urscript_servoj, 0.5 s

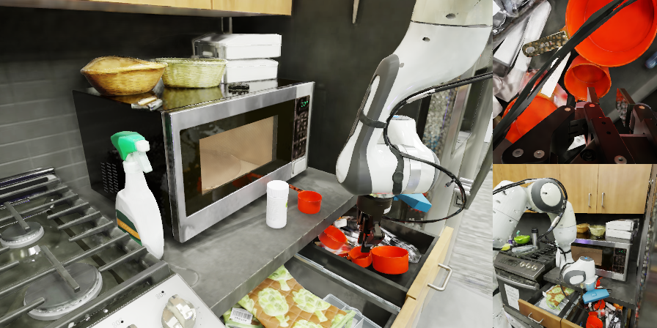R joints -24 34 -2 -139 18 178 -89, 419 -244 -51, 7 -7 -99, -71 70 -10, 25. Camera 147 451 451, 66 -65 -38, -70 -71 1
servoj([-0.4208, 0.5928, -0.0319, -2.4233, 0.3202, 3.1142, -1.5610])
rq_move(183)

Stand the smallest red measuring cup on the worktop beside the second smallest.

servoj([-0.4384, 0.6237, -0.0164, -2.4035, 0.3330, 3.1262, -1.5784])
rq_move(184)
